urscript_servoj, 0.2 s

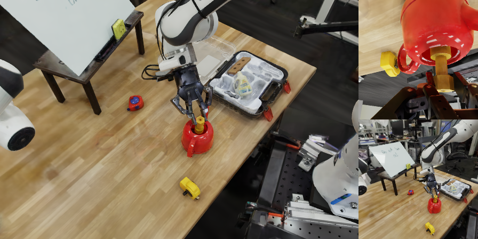R joints -54 43 43 -113 -4 105 -145, 429 -18 123, -54 49 -69, -68 -73 1, 28. Camera 283 457 807, 24 -53 -81, -91 -41 0
servoj([-0.9451, 0.7474, 0.7467, -1.9675, -0.0777, 1.8306, -2.5222])
rq_move(171)

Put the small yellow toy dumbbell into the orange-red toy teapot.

servoj([-0.9454, 0.7588, 0.7444, -1.9782, -0.0868, 1.8706, -2.5204])
rq_move(105)
